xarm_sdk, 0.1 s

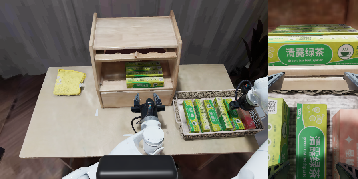R 469 -546 72, 24 1 -97, 7 -100 0, 56. L 482 -62 189, 98 4 -21, 4 -100 0, 70. Camera 1 3 910, 58 -1 -81, -1 -100 0
right.set_servo_cartesian([468.7, -545.8, 72.2, 179.8, -13.9, 3.8])
right.set_gripper_position(581)
left.set_servo_cartesian([482.3, -61.8, 189.4, 179.6, -77.8, 2.5])
left.set_gripper_position(725)

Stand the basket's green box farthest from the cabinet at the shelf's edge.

right.set_servo_cartesian([466.7, -544.6, 67.1, 179.9, -14.0, 3.8])
right.set_gripper_position(588)
left.set_servo_cartesian([482.3, -61.7, 189.3, 179.3, -77.8, 2.8])
